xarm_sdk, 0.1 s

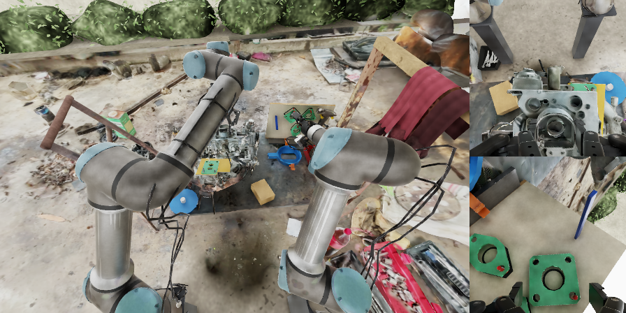R 756 -354 220, 93 15 -32, 16 64 75, 79. L 565 30 346, -34 1 -94, 8 100 -2, 45. Camera -43 26 924, 63 -4 -77, -8 -100 -2
right.set_servo_cartesian([755.6, -353.9, 220.1, 113.3, 35.1, 112.9])
right.set_gripper_position(764)
left.set_servo_cartesian([565.2, 29.9, 346.2, -178.8, -20.1, 175.2])
left.set_gripper_position(435)

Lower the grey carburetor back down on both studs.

right.set_servo_cartesian([755.5, -353.7, 220.2, 113.4, 35.1, 112.9])
right.set_gripper_position(761)
left.set_servo_cartesian([570.8, 50.6, 343.2, -178.7, -21.1, 173.6])
left.set_gripper_position(42)
